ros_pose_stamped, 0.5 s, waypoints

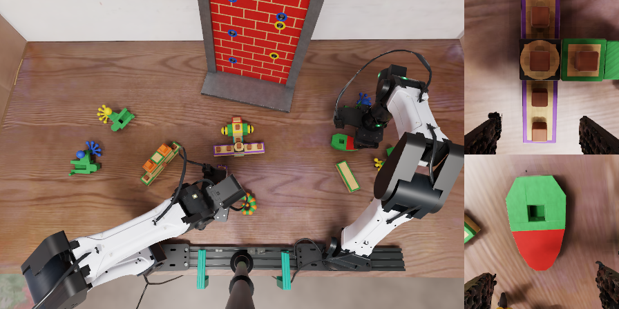R 346 -353 73, 0 0 -100, 97 -24 0, 70. L 144 82 74, 25 -5 -97, -20 -98 0, 52. Camera 0 21 873, 34 1 -94, 0 -100 -1
right_pose: {position: {x: 0.3460, y: -0.3525, z: 0.0728}, orientation: {x: 0.789, y: 0.615, z: -0.001, w: 0.000}}
right_gripper: {position: 0.0702}
left_pose: {position: {x: 0.1438, y: 0.0825, z: 0.0736}, orientation: {x: 0.987, y: -0.099, z: 0.129, w: 0.014}}
left_gripper: {position: 0.0525}

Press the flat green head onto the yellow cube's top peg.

right_pose: {position: {x: 0.3406, y: -0.3538, z: 0.0680}, orientation: {x: 0.785, y: 0.619, z: -0.002, w: -0.001}}
right_gripper: {position: 0.0706}
left_pose: {position: {x: 0.1438, y: 0.0824, z: 0.0737}, orientation: {x: 0.987, y: -0.099, z: 0.130, w: 0.015}}
left_gripper: {position: 0.0535}
